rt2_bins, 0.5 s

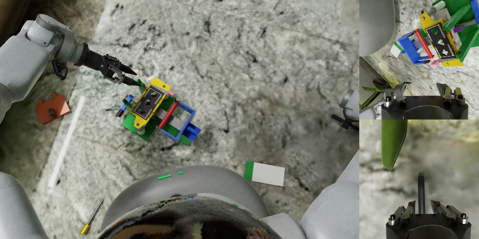R 271 -704 34, -3 -32 -95, -72 66 -20, 32. L 506 57 304, -32 -74 -59, 80 12 -59, 66. Camera 115 -5 1261, 24 -5 -97, -20 -98 0

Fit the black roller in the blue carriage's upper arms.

0 128 124 117 126 129 127 197 128 128 128 128 128 128 81
